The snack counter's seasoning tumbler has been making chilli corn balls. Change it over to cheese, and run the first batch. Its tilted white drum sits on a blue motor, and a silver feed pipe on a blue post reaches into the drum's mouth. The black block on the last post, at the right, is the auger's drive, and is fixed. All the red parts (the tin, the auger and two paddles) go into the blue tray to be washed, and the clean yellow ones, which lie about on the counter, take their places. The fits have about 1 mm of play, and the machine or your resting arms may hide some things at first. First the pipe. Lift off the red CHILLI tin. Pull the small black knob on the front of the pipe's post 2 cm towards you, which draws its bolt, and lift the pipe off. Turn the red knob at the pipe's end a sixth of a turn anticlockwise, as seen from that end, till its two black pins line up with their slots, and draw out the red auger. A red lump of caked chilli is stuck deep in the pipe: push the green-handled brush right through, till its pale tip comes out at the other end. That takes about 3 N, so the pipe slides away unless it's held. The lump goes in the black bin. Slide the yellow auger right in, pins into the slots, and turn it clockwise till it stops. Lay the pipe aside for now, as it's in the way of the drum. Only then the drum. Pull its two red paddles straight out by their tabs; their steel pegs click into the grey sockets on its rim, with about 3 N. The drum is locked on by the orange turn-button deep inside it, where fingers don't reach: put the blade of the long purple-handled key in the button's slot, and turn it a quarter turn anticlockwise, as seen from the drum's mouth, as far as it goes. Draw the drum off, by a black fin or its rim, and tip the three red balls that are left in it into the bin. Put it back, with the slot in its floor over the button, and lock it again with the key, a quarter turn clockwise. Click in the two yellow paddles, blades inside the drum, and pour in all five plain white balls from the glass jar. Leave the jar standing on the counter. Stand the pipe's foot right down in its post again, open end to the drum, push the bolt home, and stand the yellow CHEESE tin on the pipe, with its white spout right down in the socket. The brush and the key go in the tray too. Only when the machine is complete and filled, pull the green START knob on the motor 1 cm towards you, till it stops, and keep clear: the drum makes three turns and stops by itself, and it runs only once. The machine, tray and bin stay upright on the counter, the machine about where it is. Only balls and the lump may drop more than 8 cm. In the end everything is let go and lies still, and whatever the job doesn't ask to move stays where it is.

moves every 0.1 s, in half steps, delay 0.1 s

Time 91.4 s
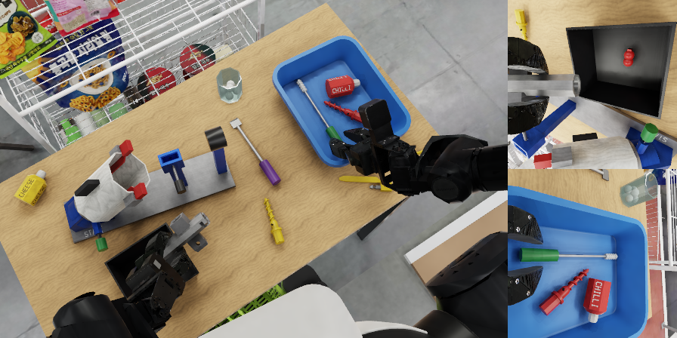C570 R549757365467574559587501548030e625645304 L462735298506578562436455563028e403657209

R511456461492502499510
R502446451486504498510
R474436445483504499507
R452436435480504500500
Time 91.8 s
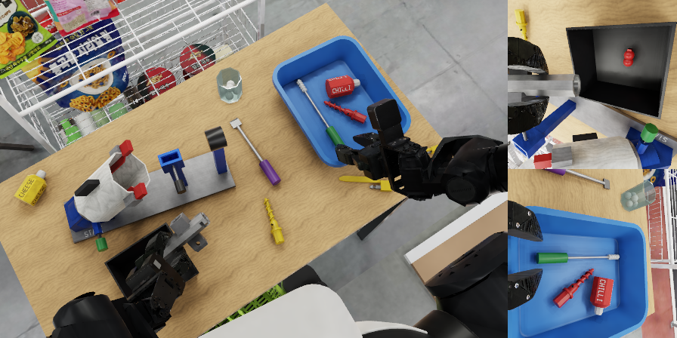C570 R551749357470578554589503546038e626636304 L462735298506578562436455563028e403657209

R432450422479504502500
R424466414479504502500
R421490402479506504500
R425504399479506504500
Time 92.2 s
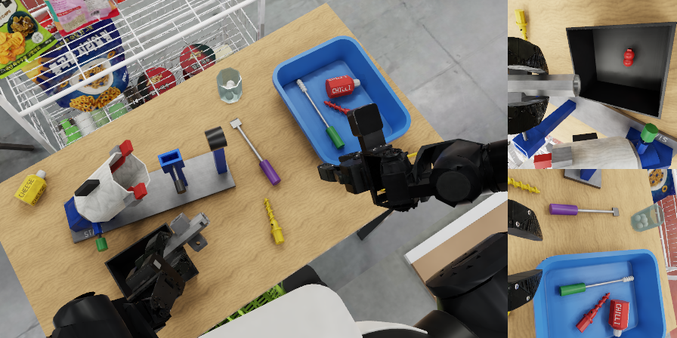C570 R539741340472586543591509540039e626635304 L462735298506578562436455563028e403657209

R430520392479508504500
R436528393481508503500
R443534396483506503500
R453534403485506504500
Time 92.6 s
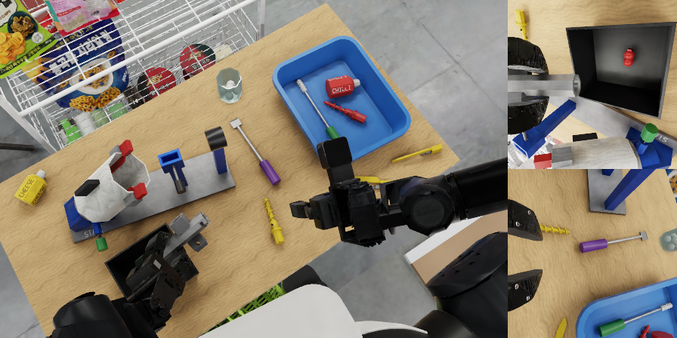C570 R524746316473591532593517532039e622656305 L462735298506578562436455563028e403657209

R464530423489506504500
R470528439491506505500
R480528467495504502500
R488528484497502501500
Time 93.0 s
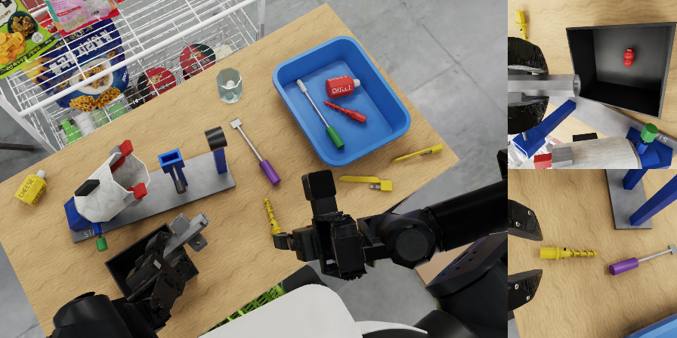C570 R517752304471592527594521527039e618669302 L462735298506578562436455563028e403657209

R495516498
R501506498
hold
hold
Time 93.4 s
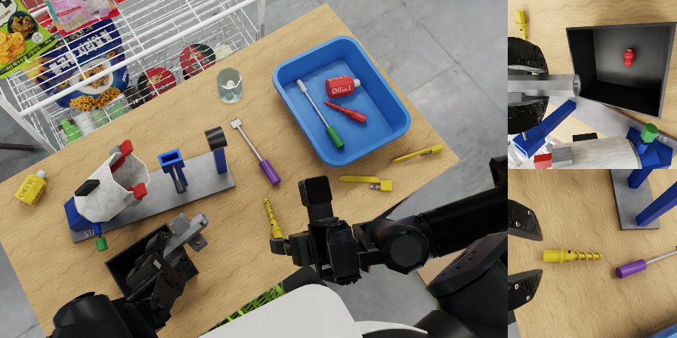C570 R516754304471592527594522527039e617672301 L462735298506578562436455563028e403657209

R496516505499502502500
R491532509498502505500
R490544513
R490550513
R489540510
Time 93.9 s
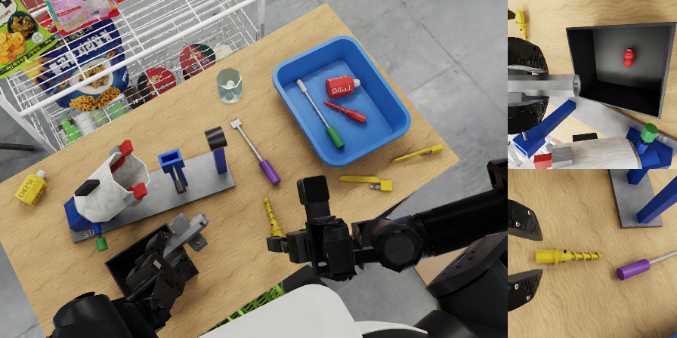C570 R514762306469591527593525526039e615675300 L462735298506578562436455563028e403657209

R493528510
R495514507500500500460
R499506502500500500460
R500500500500500500472
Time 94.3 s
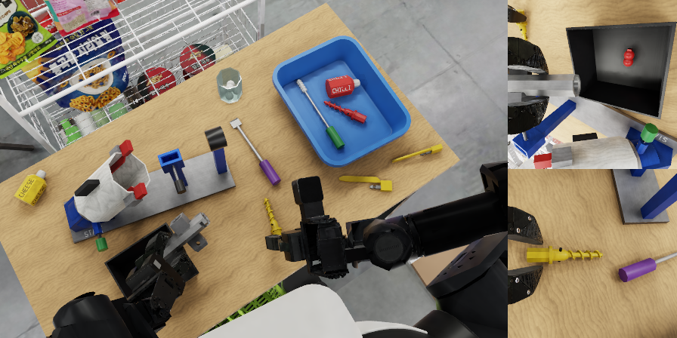C570 R513765307469591527594524526024e614678300 L462735298506578562436455563028e403657210

R500500500500500500482
R500500500500500500482
R500500500500500500482
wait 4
R500478500 L502508501495502511490
R500456500 L502516501488504521490
R495446507509476500490 L508520506483506528490
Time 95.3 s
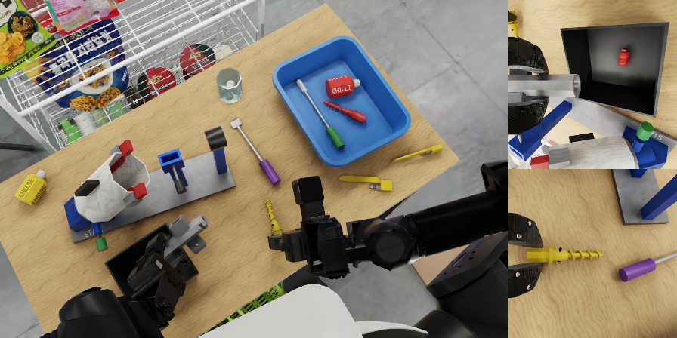C570 R513763307469591526594524526018e614676300 L461736297502580559439454564028e405658214

R491450509518454499490 L505522509482506531490
R491458525530438496490 L508516508485506524490
R488464532537428497490 L506512507489504515490e530470561
R487470538540426494490 L500506504494502508490e512460536
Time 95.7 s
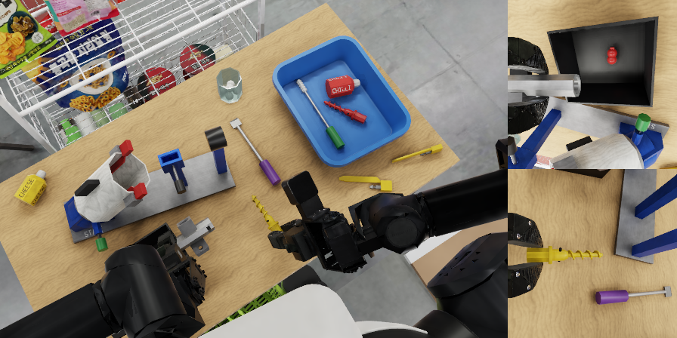C570 R511753309459587527573514567018e616666306 L463741298488586549451452573028e413658231

R488472541541428492490 L494500504
R488470543544430493490
R490470546546430494490
R492472538545434492490 Le498474505
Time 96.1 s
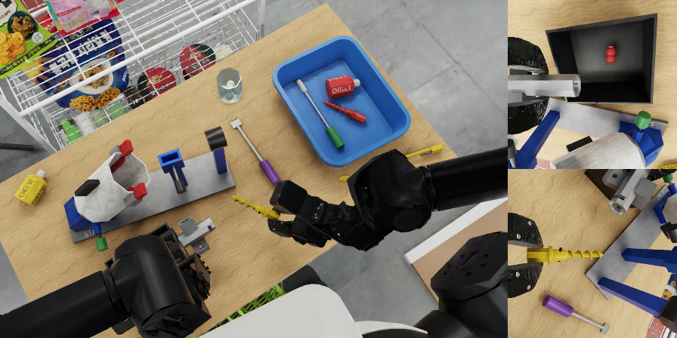C570 R509749316449581529533488593018e617660309 L462741298486586548453451573028e415654235

R495472537548438491490 Le498470505
R494474528545442492490 L494500499
R495478526544446493490
R492482518544450493490
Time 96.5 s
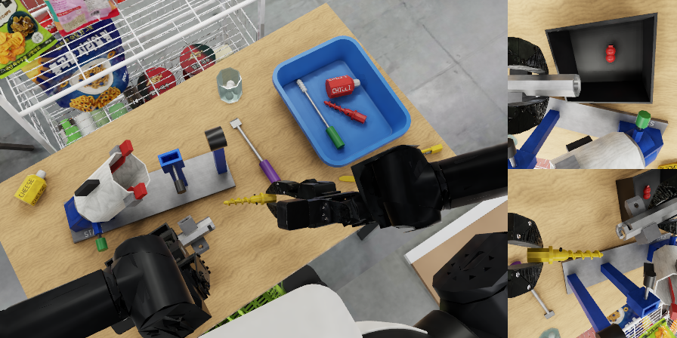C570 R506742325438572531484450585018e619654309 L462741299486586548453451573028e414650236

R490484513543454493490
R487490501531466494490 Le498482504
R485498494521478496490 Le498480504
R479500484510488498490
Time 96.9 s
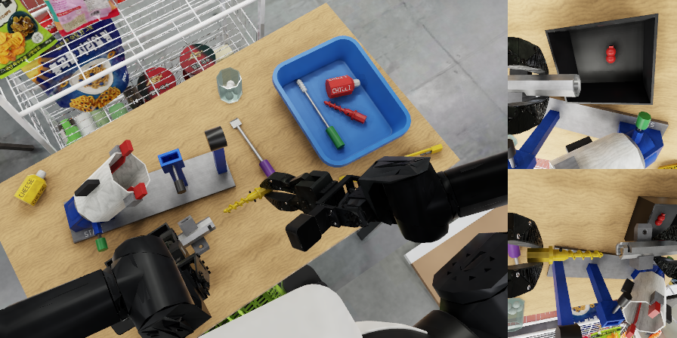C570 R504739327433567531463433564018e620653308 L462741299486586548452451573028e414649236

R476502481
R481498489 L503500497
R493498497 L503500497
L502500501
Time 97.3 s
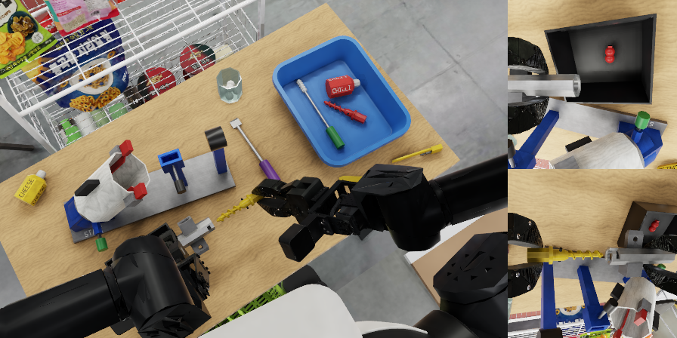C570 R500740324432567530460432561018e618657309 L462741298486586548453451573028e415648236

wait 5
R492502494
R485502489497500503490
R480502485
R481502489
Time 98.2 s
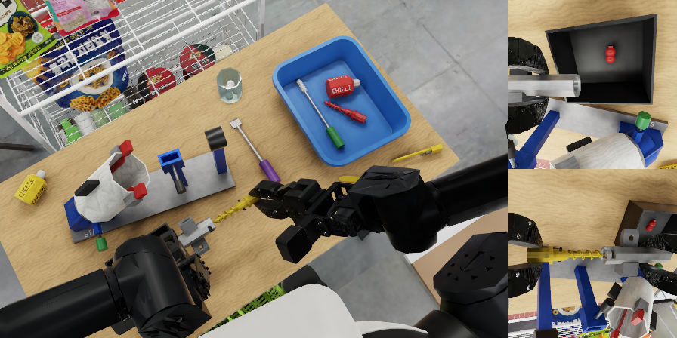C570 R498740322432567530461432562019e617659309 L462741298486586548453451573028e415648236

R478500486
R475498482
R470498478
R470500480
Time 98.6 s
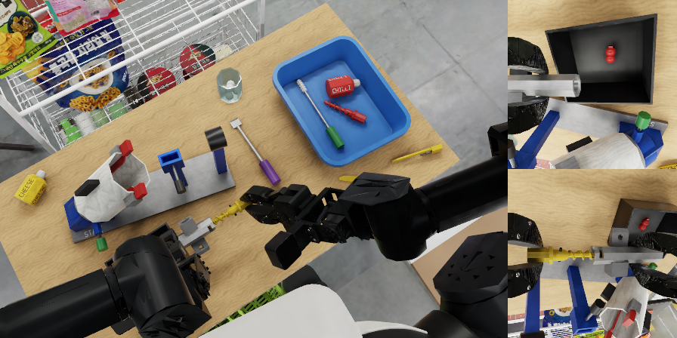C570 R492740319432567530461432562019e612666310 L462741298486586548453451573028e415648236

R470500480
R470500480
R469498477
R469500477
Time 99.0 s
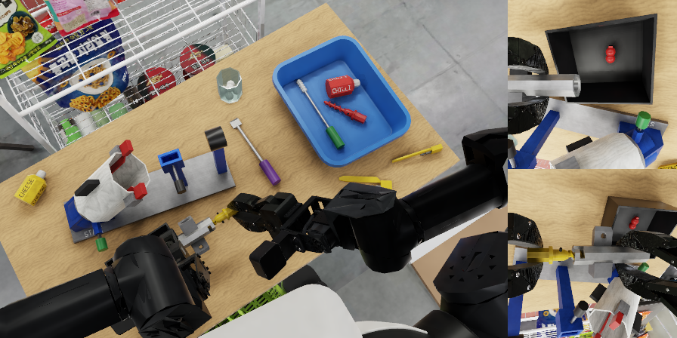C570 R486740315432567530461432562019e606672311 L462741298486586548453451573028e415648236

R473500482
R477500483
R486500492
R495500496
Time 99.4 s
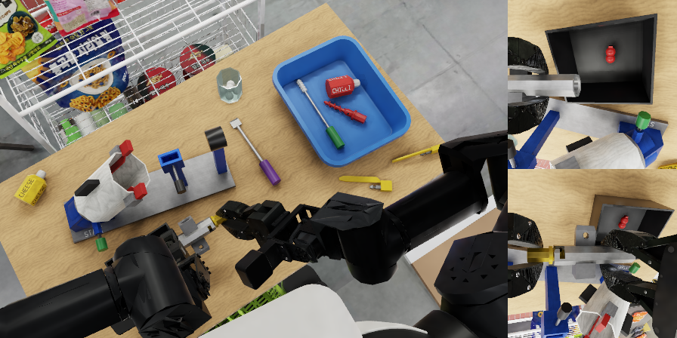C570 R482740312432567530461432562019e601677311 L462741298486586548453451573028e415648236

hold
hold
R499502497488498492490
R499502497478498486490
R497498501468500479490 L499496502
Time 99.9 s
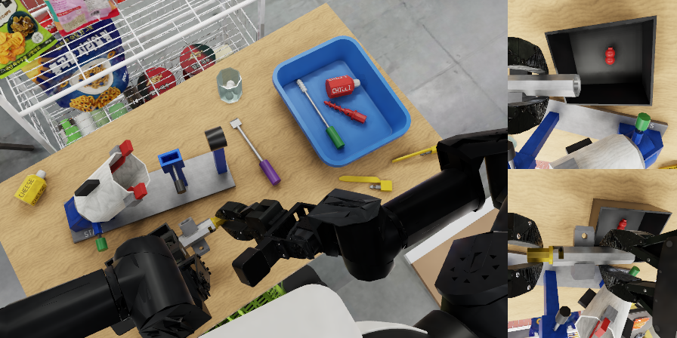C570 R482740311434571525458438566019e599676312 L462741298486587548453452574028e415648236

R498498499459500473490 L499496502
R499496502456502472490 L498496504
R499498502454502471490 L498496505
R497498501454500471490 L498496505
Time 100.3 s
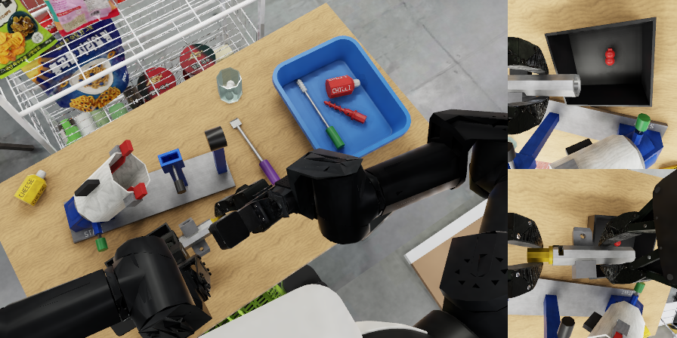C570 R482741310453588497447475581019e590674318 L462741298486587548453452574028e415648236

R497498501454500471490 L498498505
R497498501454502471490 L498498504
R500498500454502471490 L498498504
R500500500456500472490
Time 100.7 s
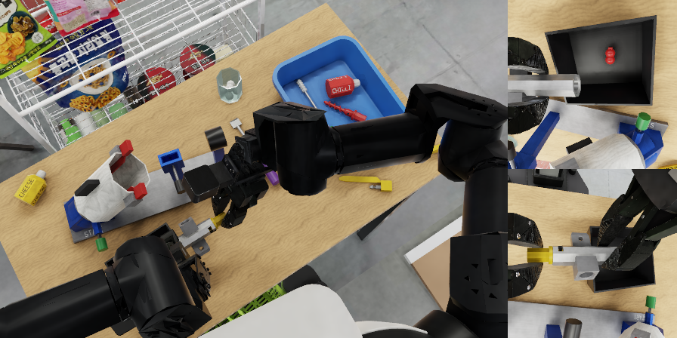C570 R483740310473590466447516583019e578670323 L462741298486587548453452574028e415648236

R499500497459500473490
R499500497471500481490
R501502498480500487490
R501502498488500492490
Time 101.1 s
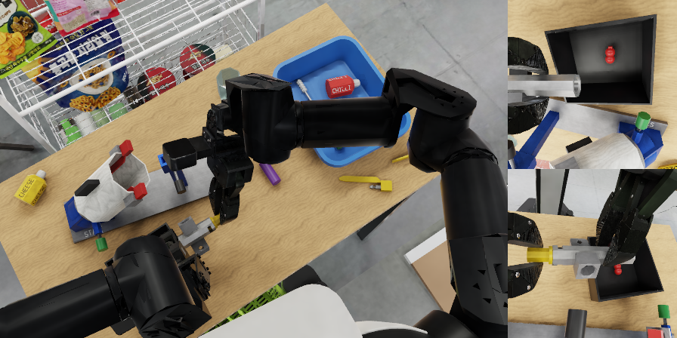C570 R483740310485584448450539577019e568668325 L462741298486587548453451574028e415648236

hold
hold
hold
hold
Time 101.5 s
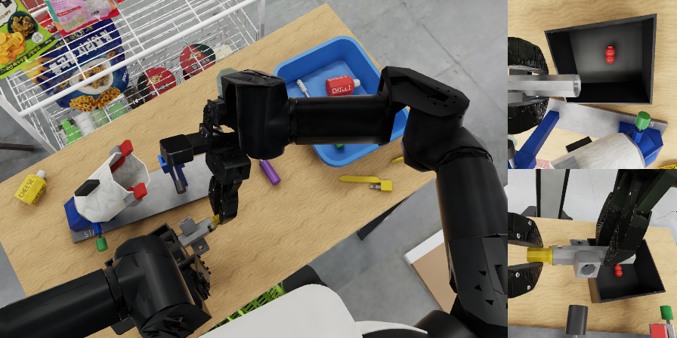C570 R483740310487583445451543576019e566668325 L462741298486587548453451574028e415648236

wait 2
R501500498499500502518
R501500498500500500518
R501500498500500500515
R499498502500500500506 L500502496
R498498504 L500504496
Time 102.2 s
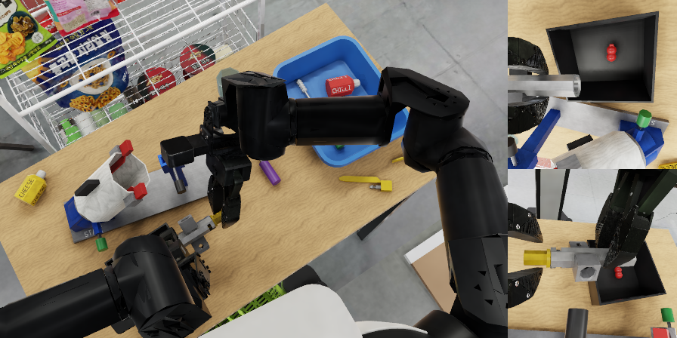C570 R483741309487582445451543576035e566668325 L462740299486586549453451573028e415648236

R498498504 L500504496
R498498504 L500502496
R498498504 L500502496
R502482516 L500502496
R504466526 L500502496
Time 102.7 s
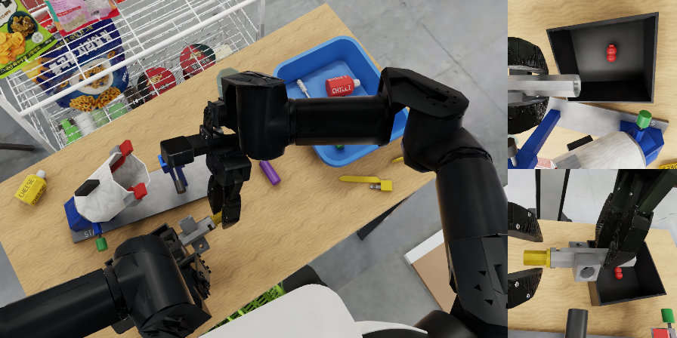C570 R483740309488582444451544575036e566667326 L462740299486586549453451573028e415648237

R505454537 L513500499495492491490
R509450539504502502500 L526498505489484484490
R525466533505504502500 L548492510486474478490
R541484520507504505500 L567486508484466473490
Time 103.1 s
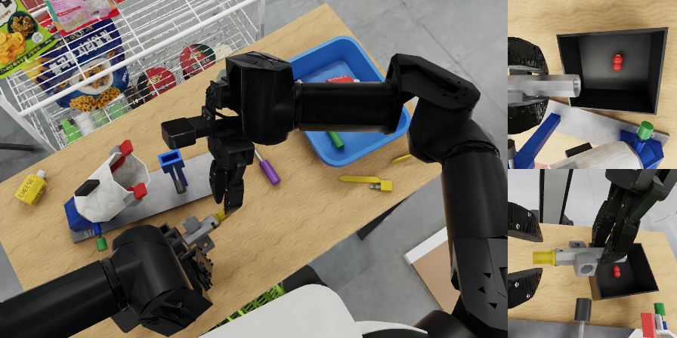C570 R486731316486583445451542576036e571663327 L467740299490591541440461570028e417649239

R563498526 L583506500481456470490
R575504538 L593530493479450469490
R568504550499500497500 L585564485477448472490
R555504553 L570584485477448477490
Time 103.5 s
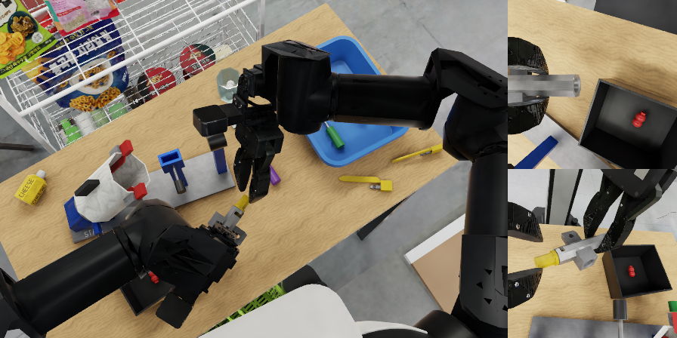C570 R500731322486583446451542576036e581660327 L485744299499596527413486547028e423655244

R537506545499500497500 L548586482479456482490
R526504536 L531578483482462486490
R512502518 L516564489488476492490
R504500511 L509554491493490497490
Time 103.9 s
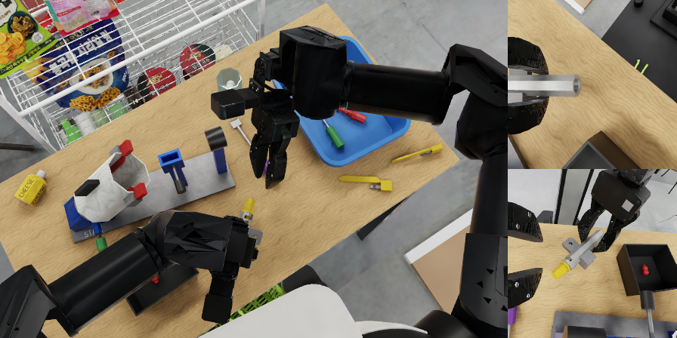C570 R505732328487582445451543576036e584659327 L492758297502599517403498524028e428665245

R502498505 L507544494e513534490
R502498505 L502538495e511532490
R502498505 L504522495
R502500505 L505506498
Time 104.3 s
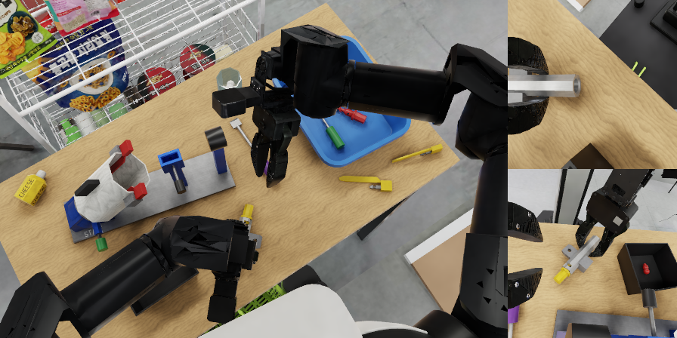C570 R505732328487582445451543576036e584659326 L492766297503599515402499521028e431671244

R502500505 L505500498
L505500498
L505502498
L503502497
L503502497
L503502497
L503502497
L503502497
L503502497
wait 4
L501500498500500500518
L501500498500500500518
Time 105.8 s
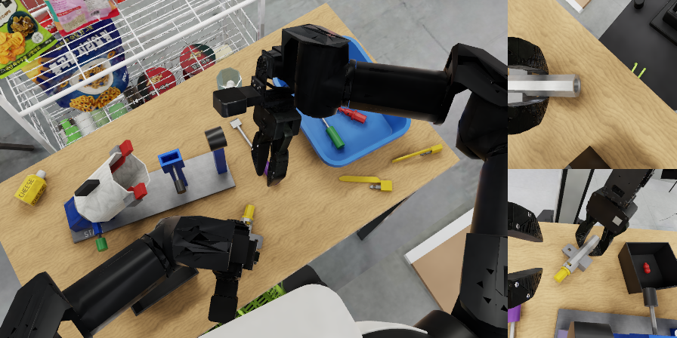C570 R505732329487583445451543576036e584659326 L492766297503599515402500521028e431672244

L501500498500500500516
L500500500500500500507
hold
hold
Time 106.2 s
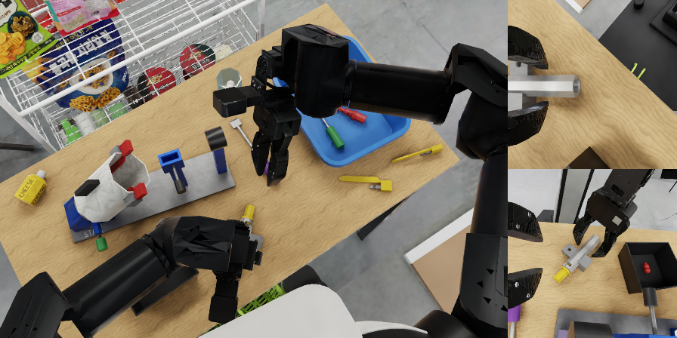C570 R505732329487583445451543576036e584659326 L493766297503599514402500521044e431671244

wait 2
L499480497
L498460495
R486496496506494511494 L492436494
R474492495514490522494 L485422489
